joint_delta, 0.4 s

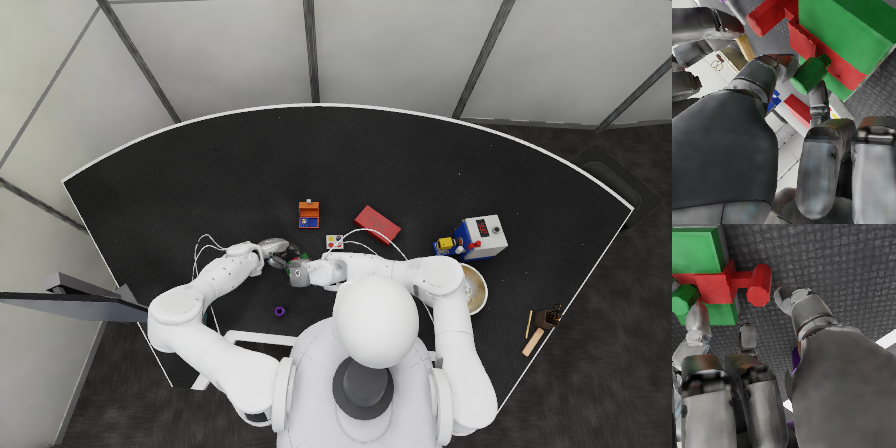R joints 86 -2 -17 82 -133 19 10, 338 181 76, 26 -4 -97, -17 -99 -1, 35, tips -53 -75 197, -50 -118 197, -28 -79 95, -8 -80 88, 11 -86 81. L joints 80 -62 -24 79 -67 0 24, 398 214 56, -33 -65 -69, 94 -17 -29, 17, tips -46 86 188, -46 113 190, -26 85 90, -5 87 85, 13 92 75. Camera 33 53 1293, 40 2 -92, 6 -100 0

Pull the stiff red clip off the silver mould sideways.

R496514468466509463494501t500500500i500501500m500500500 L500500500500500500500488t500500500i500500500
